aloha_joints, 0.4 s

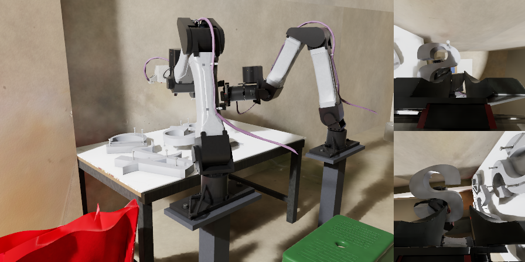R joints 14 105 40 59 -28 94, 410 -69 156, 73 68 -9, -14 2 -99, 59. L joints -27 111 66 47 26 -91, 433 -52 242, 60 -80 3, -3 2 100, 33. Camera -538 835 378, 71 -65 -26, -67 -74 0
[-0.474, 1.933, 1.155, 0.816, 0.446, -1.584, 0.37, 0.253, 1.831, 0.700, 1.033, -0.496, 1.632, 0.68]

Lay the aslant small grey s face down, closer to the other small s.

[-0.474, 1.933, 1.154, 0.816, 0.446, -1.573, 0.00, 0.101, 1.826, 0.703, 1.023, -0.505, 1.644, 0.67]
